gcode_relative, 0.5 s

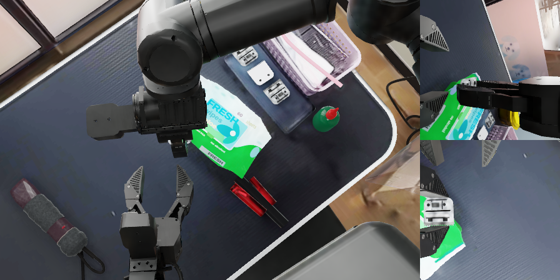R 368 -6 125, 1 0 -100, 90 -44 1, 43. L 321 64 136, 71 -41 -57, -50 -86 0, 61. Camera 196 35 960, 15 -10 -98, -54 -84 0

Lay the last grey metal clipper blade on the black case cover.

T1 G91 G1 X-21.4 Y-69.9 Z0.0 A0.0 B0.1 C8.0 S35.5
T2 G91 G1 X-9.4 Y5.1 Z-0.3 A0.0 B0.0 C0.0 S62.0
